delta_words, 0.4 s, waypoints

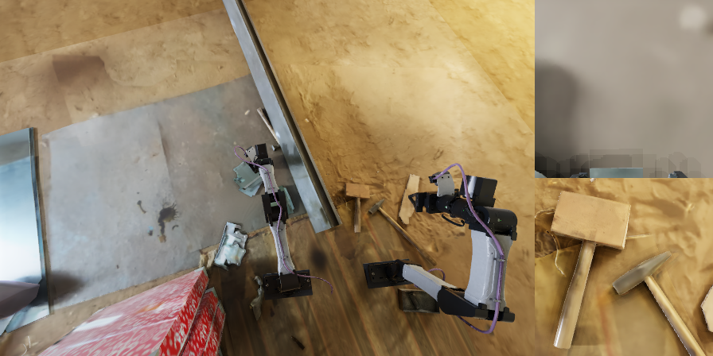R 563 786 179, -4 89 45, 100 0 10, 90. L -69 1192 466, -31 88 37, 75 -1 66, 26. Camera 1204, 0 95 30, 100 0 0

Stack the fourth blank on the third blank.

R right 0 L right 1 down 4 tipaway 0 close 1
